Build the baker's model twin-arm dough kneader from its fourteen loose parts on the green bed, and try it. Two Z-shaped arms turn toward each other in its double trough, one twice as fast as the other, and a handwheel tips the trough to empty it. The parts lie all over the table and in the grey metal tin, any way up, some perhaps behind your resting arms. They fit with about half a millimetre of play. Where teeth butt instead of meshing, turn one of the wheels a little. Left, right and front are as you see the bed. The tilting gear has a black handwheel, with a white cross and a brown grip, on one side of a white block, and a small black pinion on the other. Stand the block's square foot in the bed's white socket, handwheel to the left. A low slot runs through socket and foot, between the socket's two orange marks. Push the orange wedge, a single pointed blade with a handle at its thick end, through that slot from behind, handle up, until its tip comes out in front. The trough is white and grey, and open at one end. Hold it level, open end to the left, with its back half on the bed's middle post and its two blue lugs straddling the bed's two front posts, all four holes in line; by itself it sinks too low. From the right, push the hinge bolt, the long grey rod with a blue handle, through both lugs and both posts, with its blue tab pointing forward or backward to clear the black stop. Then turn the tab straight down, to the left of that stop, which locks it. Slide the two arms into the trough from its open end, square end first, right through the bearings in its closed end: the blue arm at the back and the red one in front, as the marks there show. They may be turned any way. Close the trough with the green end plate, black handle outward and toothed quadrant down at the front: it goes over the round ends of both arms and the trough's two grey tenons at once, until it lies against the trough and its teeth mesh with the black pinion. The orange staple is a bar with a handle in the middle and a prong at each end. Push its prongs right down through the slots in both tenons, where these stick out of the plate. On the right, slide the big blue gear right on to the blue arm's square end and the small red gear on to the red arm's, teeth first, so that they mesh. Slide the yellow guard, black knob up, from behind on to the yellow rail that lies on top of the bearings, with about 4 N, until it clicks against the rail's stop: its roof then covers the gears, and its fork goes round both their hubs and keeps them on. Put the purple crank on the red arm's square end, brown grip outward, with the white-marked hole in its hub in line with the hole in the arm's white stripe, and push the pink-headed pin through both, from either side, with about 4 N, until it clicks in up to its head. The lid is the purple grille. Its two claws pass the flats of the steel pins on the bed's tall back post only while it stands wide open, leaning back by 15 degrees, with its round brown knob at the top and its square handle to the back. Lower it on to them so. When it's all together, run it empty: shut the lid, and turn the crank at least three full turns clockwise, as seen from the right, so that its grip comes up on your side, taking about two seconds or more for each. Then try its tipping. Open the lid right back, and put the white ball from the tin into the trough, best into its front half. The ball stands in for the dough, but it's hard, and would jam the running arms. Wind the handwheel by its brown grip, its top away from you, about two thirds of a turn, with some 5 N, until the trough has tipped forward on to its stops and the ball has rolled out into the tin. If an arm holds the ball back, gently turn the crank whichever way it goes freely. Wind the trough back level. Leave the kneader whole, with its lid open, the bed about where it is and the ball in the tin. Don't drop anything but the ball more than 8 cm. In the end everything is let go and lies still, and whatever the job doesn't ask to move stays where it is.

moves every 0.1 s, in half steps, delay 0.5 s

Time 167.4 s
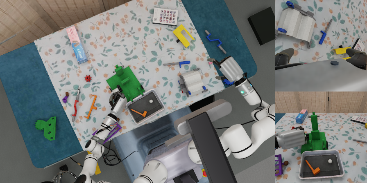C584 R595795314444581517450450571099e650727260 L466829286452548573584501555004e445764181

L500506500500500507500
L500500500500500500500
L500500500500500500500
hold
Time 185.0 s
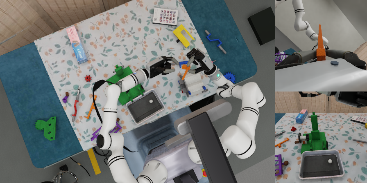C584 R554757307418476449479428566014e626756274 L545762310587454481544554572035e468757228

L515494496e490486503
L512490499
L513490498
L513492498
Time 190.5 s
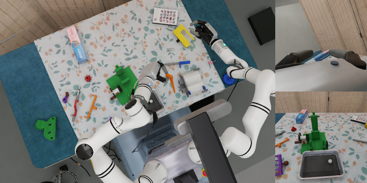C584 R569792365404482523511551585030e627721283 L527756301574567490479537590015e456706228

R525552404433528498500 L381572525498486534490
R514534389433528498500e480460500 L385582514492490533490e490548510
R510522377433526498500 L389584509491492532490e490554510
R506506368433524498500 L396592505492492529490
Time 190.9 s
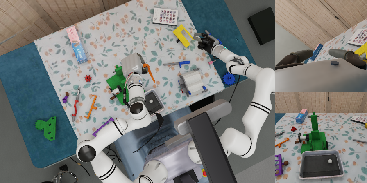C584 R577809357411501546526583549030e624714284 L502760312549587509457515589015e457703228

R502496363433522498500 L398594504492494529490
R495482364436520498500 L410602503490496527490
R490472364440518497500 L414608502491496524490
R488478371443516498500 L433620498492498519490e504592502
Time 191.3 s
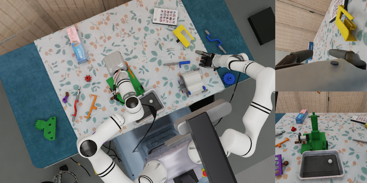C584 R581818335422527557532595500030e621708284 L479776316527596509449506585015e456710230

R488488374443514498500 L446626495494500515490e510602497
R488528391452510499500 L474636492496502508490
R486560405459508499500 L490636490496502505490
R493548445476506498500 L507630482495506504490
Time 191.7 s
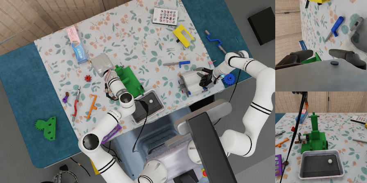C584 R580815304432555549529581450030e619705284 L458798317506600504444500583015e457725231

R499516478490502500500 L515620476495508504490
L511572484497506502490e525556486
L505526494e508526491
L497498502
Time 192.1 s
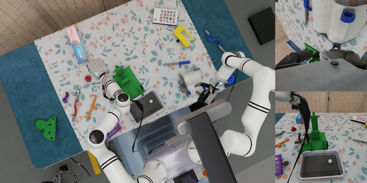C584 R578819286435568535526563427030e618708285 L453821316501600502444499583015e460741231

hold
hold
hold
hold
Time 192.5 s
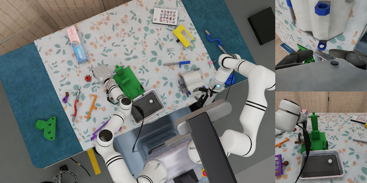C584 R577821284436569533525560424030e617713287 L455836314500600500447500585015e465752230

L501500494502500503490
L504500492502502506490
L506504488502504506490
L509504488501504504490
L504504489
L507502492
L504500492
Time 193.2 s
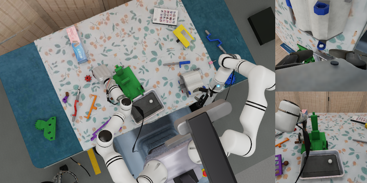C584 R577821283436569533525560424030e617714287 L455836313498600501447498585015e465753229

L504500492
L502500493
L502500493
L502500493
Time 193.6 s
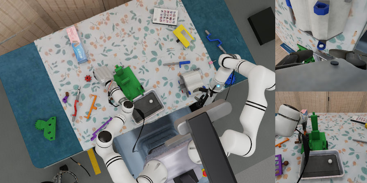C584 R577821283436569533525560424030e617714287 L456837311496600501449497586015e465753228

L504500492
L503502490
L501502492
L500500500
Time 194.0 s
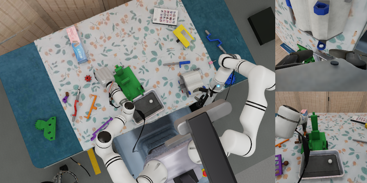C584 R577821283436569533525560424030e617714287 L457837310496600502449497586015e464754228

L500500500
hold
hold
hold
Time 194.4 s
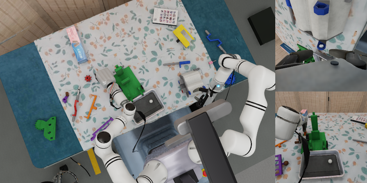C584 R577821283436569533525560424030e617714287 L458836309496600502449497586015e464754227

L500508500500500500516
L500514500500502500516
L502512499500502500512
L503506498
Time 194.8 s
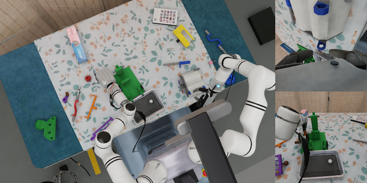C584 R577821283436569533525560424030e617714287 L458837309496600502449497586015e464754227

hold
hold
L502502496
L502502493
L505502494
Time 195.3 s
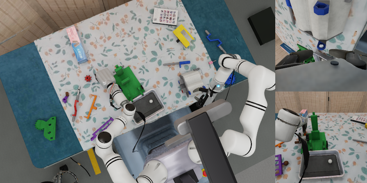C584 R577821283436569533525560424030e617714287 L458838308496600502449496586020e464755227

L508500497
L504500495
L504500492
L504500492
L505498496
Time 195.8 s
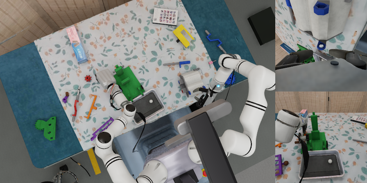C584 R577821283436569533525560424030e617714287 L458838307496600502449496586020e464755227

L504500495
L501500492
L504502492
L505498496
